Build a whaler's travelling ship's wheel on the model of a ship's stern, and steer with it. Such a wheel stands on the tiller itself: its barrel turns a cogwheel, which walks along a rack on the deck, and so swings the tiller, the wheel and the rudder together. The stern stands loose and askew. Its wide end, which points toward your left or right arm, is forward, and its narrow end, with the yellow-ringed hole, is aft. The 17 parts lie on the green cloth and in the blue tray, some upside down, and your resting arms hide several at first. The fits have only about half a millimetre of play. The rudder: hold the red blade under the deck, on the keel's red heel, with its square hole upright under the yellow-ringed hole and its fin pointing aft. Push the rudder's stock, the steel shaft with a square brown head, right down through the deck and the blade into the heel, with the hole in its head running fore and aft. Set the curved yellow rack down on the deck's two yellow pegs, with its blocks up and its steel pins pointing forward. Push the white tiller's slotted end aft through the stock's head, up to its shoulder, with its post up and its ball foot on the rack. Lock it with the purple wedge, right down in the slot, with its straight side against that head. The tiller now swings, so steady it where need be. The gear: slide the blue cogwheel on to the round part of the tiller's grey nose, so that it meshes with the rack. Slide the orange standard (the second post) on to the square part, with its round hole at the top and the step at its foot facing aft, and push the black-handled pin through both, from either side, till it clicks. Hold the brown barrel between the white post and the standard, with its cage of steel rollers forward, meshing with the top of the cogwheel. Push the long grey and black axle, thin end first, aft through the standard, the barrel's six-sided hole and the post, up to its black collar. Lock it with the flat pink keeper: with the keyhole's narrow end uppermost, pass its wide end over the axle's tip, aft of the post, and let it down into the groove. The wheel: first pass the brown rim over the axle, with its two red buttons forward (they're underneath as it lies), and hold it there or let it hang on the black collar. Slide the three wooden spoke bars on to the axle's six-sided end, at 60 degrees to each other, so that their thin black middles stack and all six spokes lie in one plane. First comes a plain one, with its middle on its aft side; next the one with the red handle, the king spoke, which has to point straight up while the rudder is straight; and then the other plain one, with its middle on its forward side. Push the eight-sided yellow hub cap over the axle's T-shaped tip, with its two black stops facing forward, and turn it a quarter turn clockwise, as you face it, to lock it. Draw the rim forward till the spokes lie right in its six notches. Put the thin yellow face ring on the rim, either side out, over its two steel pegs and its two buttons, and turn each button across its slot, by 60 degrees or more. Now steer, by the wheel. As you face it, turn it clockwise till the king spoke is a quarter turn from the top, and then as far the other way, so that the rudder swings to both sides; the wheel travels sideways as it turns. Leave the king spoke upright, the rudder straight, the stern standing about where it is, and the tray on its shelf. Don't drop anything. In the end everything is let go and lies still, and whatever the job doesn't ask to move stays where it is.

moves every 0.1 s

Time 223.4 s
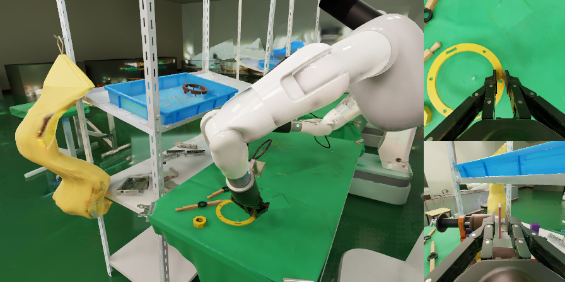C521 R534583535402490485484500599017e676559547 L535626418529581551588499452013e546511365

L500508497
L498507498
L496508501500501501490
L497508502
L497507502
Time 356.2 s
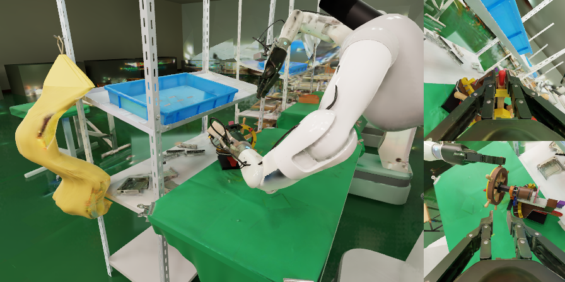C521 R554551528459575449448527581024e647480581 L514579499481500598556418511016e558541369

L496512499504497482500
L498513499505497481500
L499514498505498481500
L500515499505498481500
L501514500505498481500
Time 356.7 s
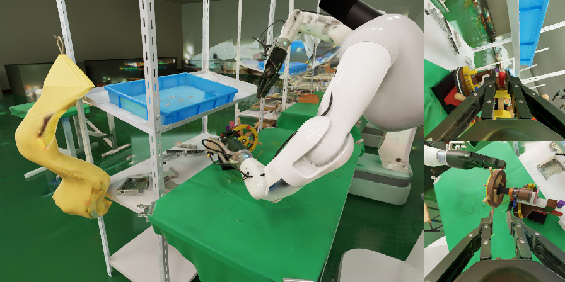C521 R554551528459575449448527581024e647480581 L512586498477500597524403505016e558545372

L502514500505498482500
L503514499504498485500
L503510500503498489500
L503508500502499491500
L503507501502499491500
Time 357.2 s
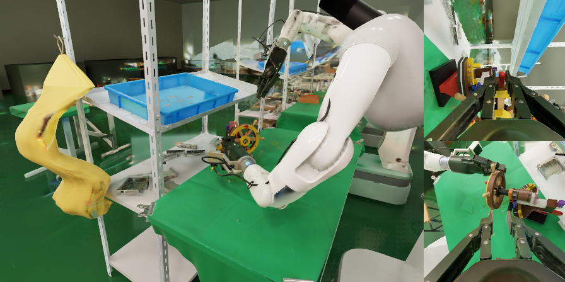C521 R554551528459575449448527581024e647480581 L513591498474500596501400500016e560549374

L503508501503499491500
L503507501502499493500
L503506501502499493500
L503506500502499492500
L503505500501500495500
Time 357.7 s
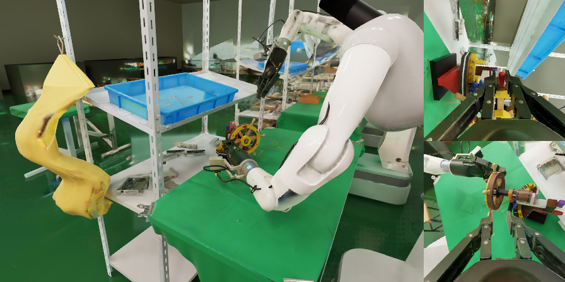C521 R554551528459575449448527581024e647480581 L514594498472500596488401497016e561550375

L502502501
hold
hold
hold
L500496501499500505500
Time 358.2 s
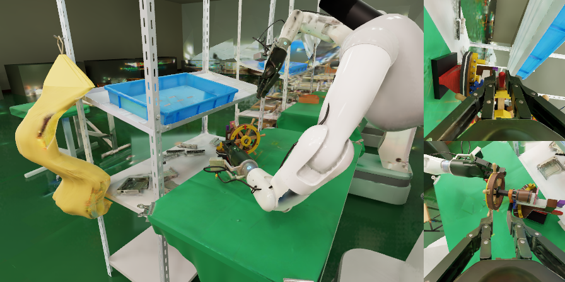C521 R554551528459575449448527581024e647480581 L514594498472500596488401497016e561550375

L500493501498500509500
L499490500497500511500
L499490499496500512500
L500488499496500515500
L501487499495500517500
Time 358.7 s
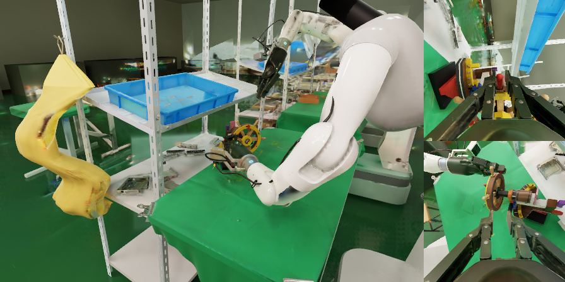C521 R554551528459575449448527581024e647480581 L515589498472499596512401503016e561548372

L502486499495500518500
L502486499494500518500
L503487500494500517500
L504486500495500517500
L506488500495500518500
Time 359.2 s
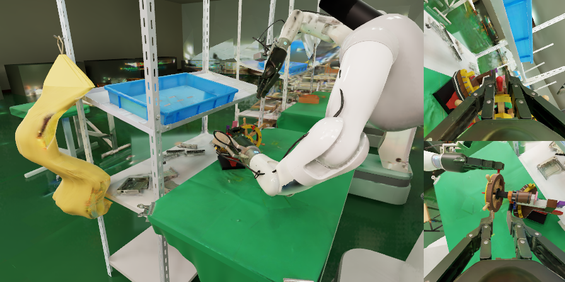C521 R554551528459575449448527581024e647480581 L516582499473499596544411512016e563544367

L507488501495500518500
L507488501496500518500
L508488502497501518500
L509489502498502518500
L510489503499502518500
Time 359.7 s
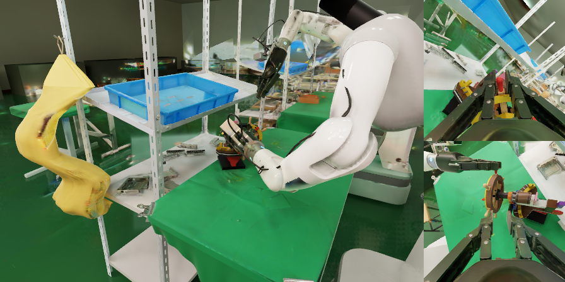C521 R554551528459575449448527581024e647480581 L520576500475497597568429516016e565543365

L511490503499501518500
L512490503499501518500
L513490504499501518500
L513491504499501519500
L513493504498501518500
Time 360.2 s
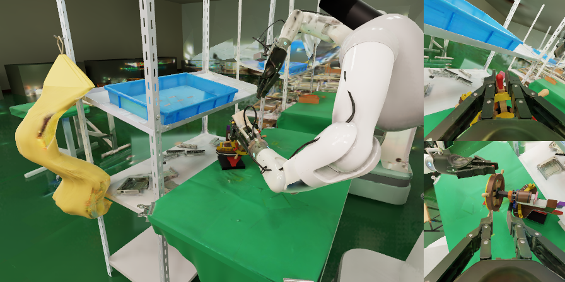C521 R554551528459575449448527581024e647480581 L526571501478491597590459516016e568546366

L512494504497502518500
L512495504497502518500
L512496503498502519500e506506502
L512497503498501519500e508507502
L512498503498501519500
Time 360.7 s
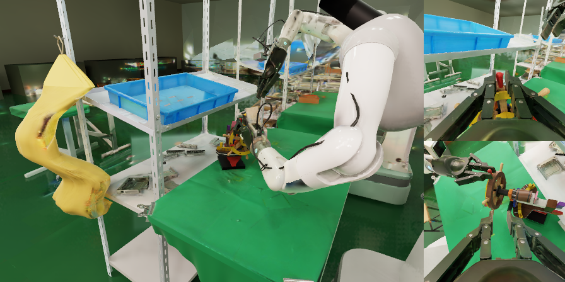C521 R554551528459575449448527581024e647480581 L531570503484489598599493515016e570548366

L513499503498501518500
L512501503497500518500
L512502503497500518500
L512503502497500518500
L510503501498500516500
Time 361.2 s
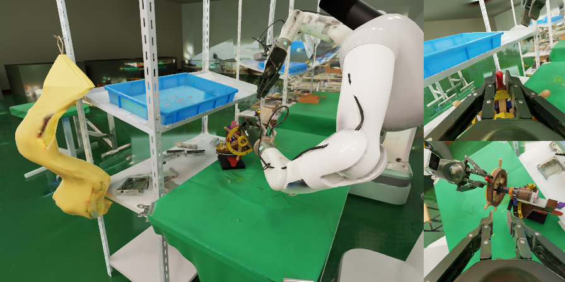C521 R554551528459575449448527581024e647480581 L536570504488489599596524515016e572549366

L510503501498500515500
L507503501498500512500
L506503501499500508500
L501501500500500501500
L498500500500501494500
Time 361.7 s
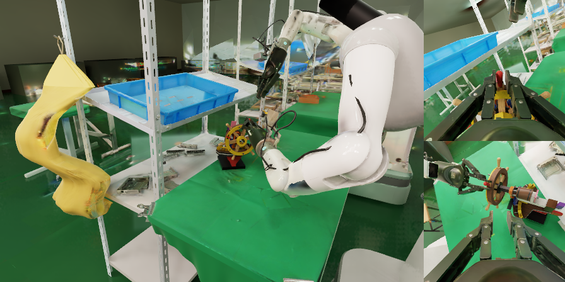C521 R554551528459575449448527581024e647480581 L539571504490489599592538514016e573550367

L493498499500501489500
L489496498500501487500
L488496497501501486500
L488497497501501487500
L491498498500501490500
